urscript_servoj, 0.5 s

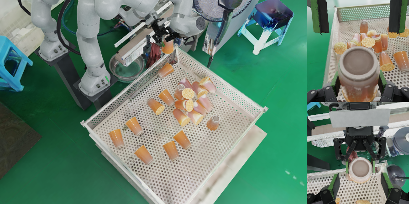R joints -30 13 -14 -113 35 100 -139, 455 -462 225, 12 62 -78, 99 -16 2, 81. L joints -38 44 -10 -90 -84 141 123, 460 -442 136, -14 -86 -49, -99 16 0, 72. Camera -459 -1096 1399, 36 30 -88, 65 -76 0
servoj([-0.5254, 0.2292, -0.2373, -1.9796, 0.6146, 1.7493, -2.4232]) # right
rq_move(19) # right
servoj([-0.6719, 0.7724, -0.1820, -1.5700, -1.4580, 2.4622, 2.1514]) # left
rq_move(45) # left

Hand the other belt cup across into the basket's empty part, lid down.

servoj([-0.5266, 0.2463, -0.2439, -1.9509, 0.5912, 1.7380, -2.3965]) # right
rq_move(20) # right
servoj([-0.6773, 0.7618, -0.1801, -1.5723, -1.4393, 2.4638, 2.1342]) # left
rq_move(165) # left
